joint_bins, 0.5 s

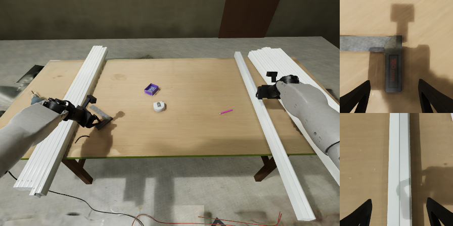R joints -46 -34 34 50 -48 -50 -3, 840 -442 95, 59 -3 -81, -4 -100 1, 67. L joints 42 59 -54 -70 38 34 38, 691 441 66, 42 -34 -84, -61 -79 1, 58. Torso joints -240. Base. Camera 157 62 714, 67 1 -75, 0 -100 -1

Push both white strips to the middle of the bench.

128 129 130 123 128 133 130 189 128 128 128 128 128 128 128 163 128 128 128 128
